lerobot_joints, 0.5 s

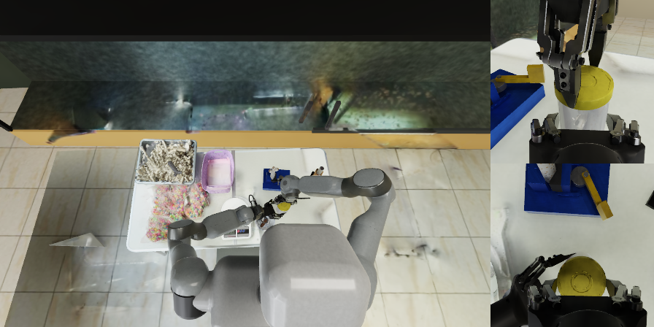R joints 24 60 -102 91 157 -15 44, 406 -136 106, 0 -1 -100, 0 -100 1, 74. L joints 27 -67 59 -67 -37 -1 5, 406 -135 43, 33 -77 -54, -92 -39 1, 70. Camera 30 57 1448, 42 2 -91, 1 -100 -1
{"right_j1.pos": 24.0, "right_j2.pos": 60.3, "right_j3.pos": -102.0, "right_j4.pos": 91.2, "right_j5.pos": 157.4, "right_j6.pos": -14.8, "right_j7.pos": 44.4, "right_grip.pos": 83, "left_j1.pos": 26.7, "left_j2.pos": -67.3, "left_j3.pos": 58.9, "left_j4.pos": -67.2, "left_j5.pos": -37.1, "left_j6.pos": -0.8, "left_j7.pos": 4.6, "left_grip.pos": 79}

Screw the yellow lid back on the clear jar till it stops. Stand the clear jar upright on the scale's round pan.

{"right_j1.pos": 23.3, "right_j2.pos": 59.7, "right_j3.pos": -101.0, "right_j4.pos": 91.2, "right_j5.pos": 157.9, "right_j6.pos": -14.1, "right_j7.pos": 45.1, "right_grip.pos": 100, "left_j1.pos": 26.7, "left_j2.pos": -67.3, "left_j3.pos": 58.9, "left_j4.pos": -67.2, "left_j5.pos": -37.1, "left_j6.pos": -0.8, "left_j7.pos": 4.6, "left_grip.pos": 34}
